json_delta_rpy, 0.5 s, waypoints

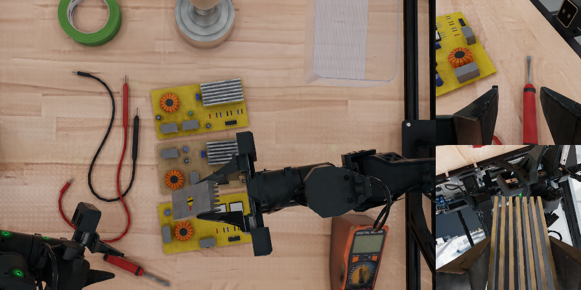R -72 -9 182, -17 98 -13, -94 -12 32, 44. L -198 153 82, -30 -75 -59, -94 35 3, 35. Camera -4 -11 704, 3 -4 -100, 1 -100 4

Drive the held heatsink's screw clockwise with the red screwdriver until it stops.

{"right": {"position": {"x": 0.0, "y": 0.0, "z": 0.1}, "rotation": {"roll": 0.1, "pitch": 0.0, "yaw": 0.0}, "grip": 0.00}, "left": {"position": {"x": -16.9, "y": 11.6, "z": -13.5}, "rotation": {"roll": 3.6, "pitch": -2.8, "yaw": -4.3}, "grip": 0.43}}
